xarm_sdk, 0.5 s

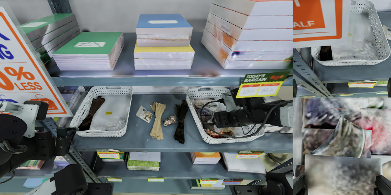R 281 -254 70, 54 3 -84, 10 -99 3, 70. L 110 347 235, 83 -3 -55, -3 -100 1, 97. Camera -99 77 550, 75 2 -67, 2 -100 -2
right.set_servo_cartesian([280.8, -253.9, 69.7, 178.2, -33.0, 6.9])
right.set_gripper_position(604)
left.set_servo_cartesian([110.0, 346.6, 235.5, 179.0, -56.6, -0.7])
left.set_gripper_position(843)

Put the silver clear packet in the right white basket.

right.set_servo_cartesian([264.8, -246.7, 50.4, 181.8, -25.0, 7.6])
right.set_gripper_position(543)
left.set_servo_cartesian([109.8, 346.8, 235.6, 179.2, -56.5, -0.8])
left.set_gripper_position(847)
